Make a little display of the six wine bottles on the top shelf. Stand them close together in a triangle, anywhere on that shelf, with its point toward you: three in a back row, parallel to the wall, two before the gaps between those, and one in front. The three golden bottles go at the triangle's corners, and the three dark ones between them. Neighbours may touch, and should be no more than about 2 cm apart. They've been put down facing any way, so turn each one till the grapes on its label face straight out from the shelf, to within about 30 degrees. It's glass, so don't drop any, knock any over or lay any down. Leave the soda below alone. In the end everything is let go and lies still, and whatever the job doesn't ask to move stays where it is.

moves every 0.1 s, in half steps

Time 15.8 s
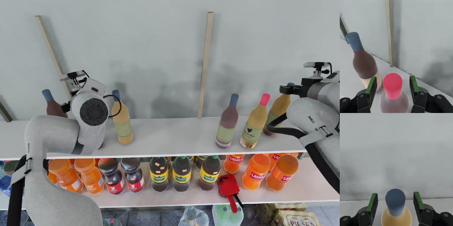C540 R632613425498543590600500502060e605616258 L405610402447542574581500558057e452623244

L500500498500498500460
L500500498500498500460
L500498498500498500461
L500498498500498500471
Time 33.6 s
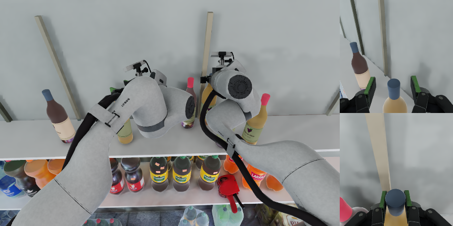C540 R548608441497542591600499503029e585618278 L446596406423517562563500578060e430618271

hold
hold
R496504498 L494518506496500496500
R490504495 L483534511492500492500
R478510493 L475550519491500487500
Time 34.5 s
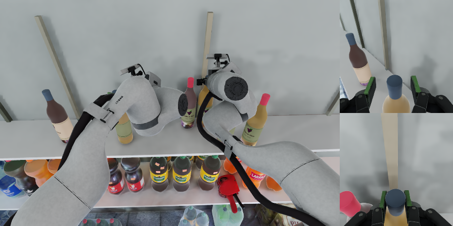C540 R543610440495543590600499505029e585618277 L441604409423525559561501579060e429618272

R494506498 L489532515497504490500
R496506498502506502490 L489528513497504490500
R498504498 L491522512498504492500
R498506498 L493520512498504492500
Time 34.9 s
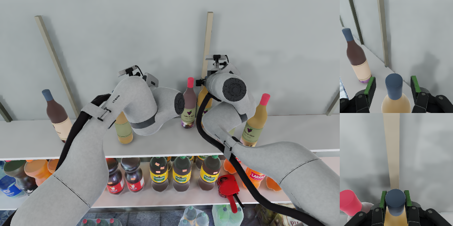C540 R542611440496543590600500505029e585618277 L439608411424528559562501579060e429618272

R498510498 L493520512498504492500
R500510498 L493518510498504492500
R500512498 L496514508500504494500
R500512498 L498510506500504494500
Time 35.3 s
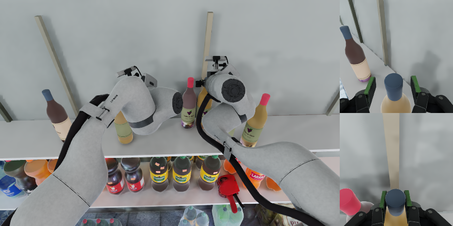C540 R542612440496544590600500504029e584618277 L439609411424529559562501579060e429618272

R498510498 L500508506500504496500
R498510496 L500508504500504496500
R498510496 L500506504500504496500
R498510496 L500506502
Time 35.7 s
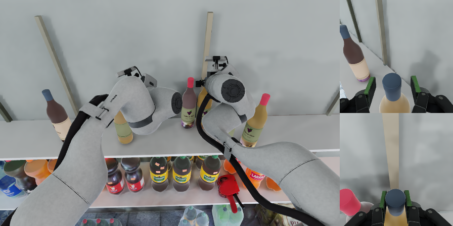C540 R542612440497544590600500504029e585618277 L439610412425530559562501578060e429618272

R498510496
R498510496
R498510496 L500500494
R500512496 L502498494
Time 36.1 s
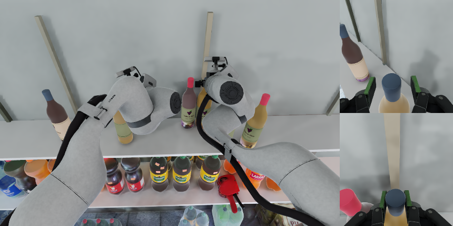C540 R542612440497542591600499503029e585618277 L438610412426531560563501578060e428618272

R502512496 L502498496
R502512498
R500512500
R498512500
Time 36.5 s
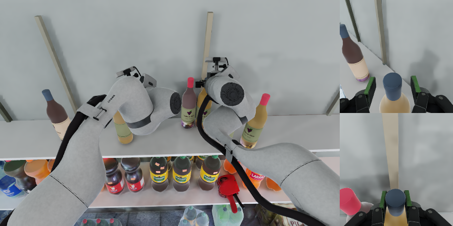C540 R542612439497541591600500503029e585618276 L439610412426531560563501577060e428618271

R498512500
R498512500
R498512500
R500510500498500500532 L500500500502498498460
R500510500498500500532 L500500500502498498460
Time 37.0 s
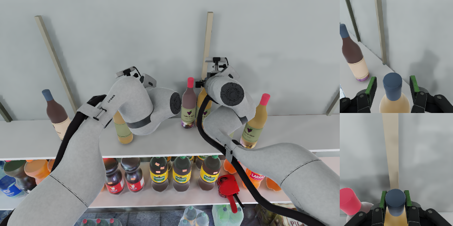C540 R542612439497541591600500503033e585618276 L439610412426531560563500578052e428618271

R500508500498500500532 L500500500500500500460
R500506502498500498524 L500500500500500500460
R504502502498500498515 L500498500500500500461
R508500504498500498506 L500498500500500500471
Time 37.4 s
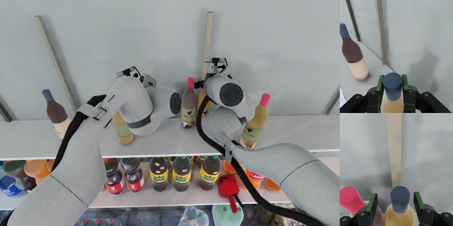C540 R541612439497542591600501503061e585618276 L439610412426531560563500578030e428618271

R509476486506500498500 L500498500500500500471
R510452468512502499500 L500498500500500500471
R511434453518502499500
R511432453518492499500 L500474500
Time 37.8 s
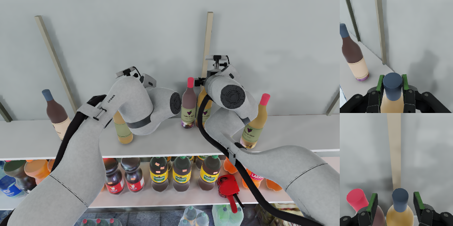C540 R541605435496535594600501503060e587617273 L439610412426531560563500578030e428618271

R510436461516480499500 L500450500
R511458491508466498500 L500450500500506500490
R511480515500462496500 L500450502500512502490
R513494527498466494500 L500450504502512504490
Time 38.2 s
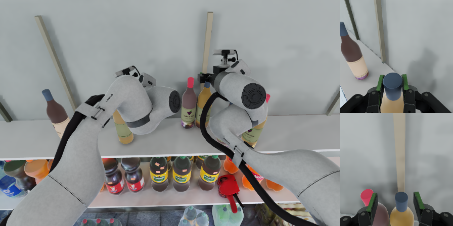C540 R542597431482531593598503518060e589616269 L439610412428533561564499577030e428618271

R504498536498462492500 L498450504502528504490
R496498542498460492500 L498450502504542506490
R492494540500464492500 L492450496504536506490
R492488540501460490500 L485450487504540506490
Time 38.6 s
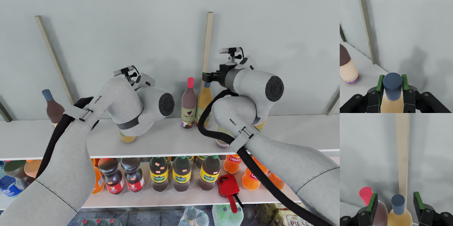C540 R543598433468533589594504533060e589616271 L441610415437534569573498568030e425617268

R488486537501454490500 L487450483504546508490
R503482516501446490500 L491450485506556508490
R522480499503444488500 L489450483508560508490
R539480476505444488500 L489450479508558508490
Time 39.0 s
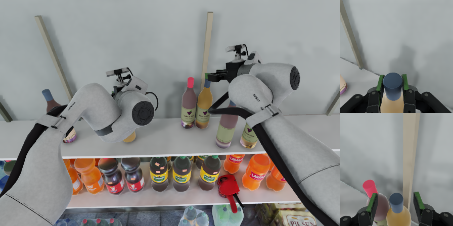C540 R546598433446537576582504556060e589617274 L441610416458535584589498546030e416615258

R550480459505446490500 L491450477508556508490
R538482464506456492500 L493450478508544508490
R537484456506458494500 L497450480508542508490
R535488446506456494500 L503450482508544508490
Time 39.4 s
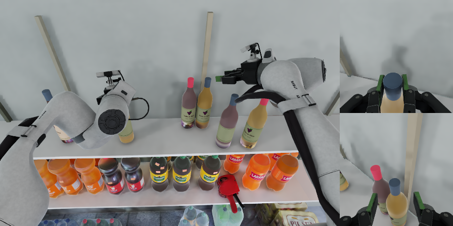C540 R553598427434539564571504571060e592617274 L440610415475535590596497527030e410615251

R533490450506460494500 L505450484508542508490
R539490444506460494500 L505450486508542506490
R542490436508458494500 L507450486510542507490
R540490438508458496500 L509450486510542507490
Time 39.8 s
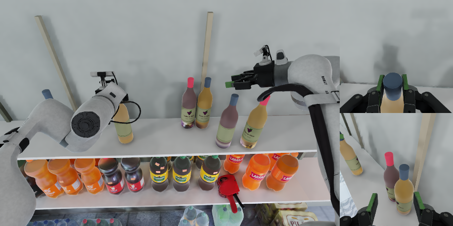C540 R560599417424541550556504583060e595617273 L440610414493535593600497508030e405616249

R544490434508458496500 L509450486510542507490
R544490436508458496500 L511450487510544507490
R539492442508460494500 L511450487512542505490
R526492469510470495500 L511450487512532505490
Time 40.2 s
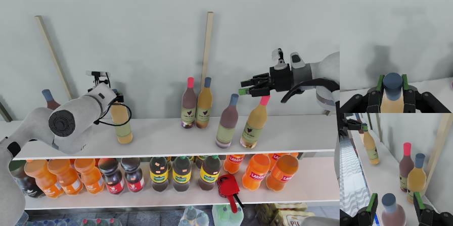C540 R569599403415542533538505592060e598617274 L440610414512536593599497488030e397617250

R517494481510472495500 L511450485512538503490
R513496485510470495500 L513450485512544503490
R508496492510474495500 L513450487512540503490
R506494506510482495500 L511450487514544501490
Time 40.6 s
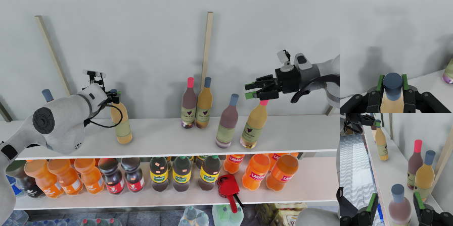C540 R572600398412542523528505596060e598618277 L440610414528536589596497471030e387620253

R499492514510488495500 L513450485514550501490
R495490516510492495500 L513450485512558501490
R495490514510492497500 L511450485510562499490
R497490512510492497500 L509448486510564499490
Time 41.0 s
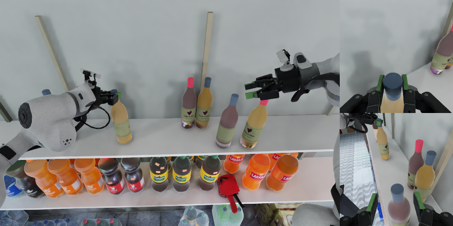C540 R571600399412542522526504597060e598619280 L441610414549535580585498448030e373628260

R497492512510494497500 L507448486510564497490
R497494510508496496500 L507448486510560497490
R498494504 L507448486510556497490
R500494500 L505450488508542496490
